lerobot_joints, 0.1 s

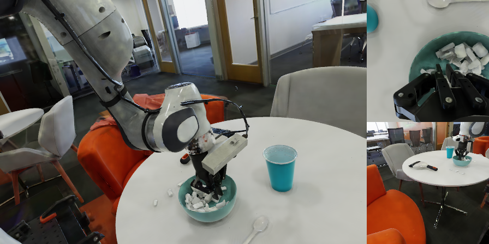R joints -34 40 10 -121 -41 164 -78, 532 -192 46, 7 -10 -99, -100 1 -7, 15. Camera 177 -604 535, 54 74 -40, 73 -65 -22
{"j1.pos": -34.2, "j2.pos": 40.5, "j3.pos": 10.4, "j4.pos": -121.4, "j5.pos": -40.5, "j6.pos": 163.9, "j7.pos": -78.3, "grip.pos": 17}

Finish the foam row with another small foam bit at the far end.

{"j1.pos": -33.6, "j2.pos": 41.3, "j3.pos": 9.9, "j4.pos": -120.8, "j5.pos": -40.8, "j6.pos": 164.2, "j7.pos": -77.5, "grip.pos": 17}
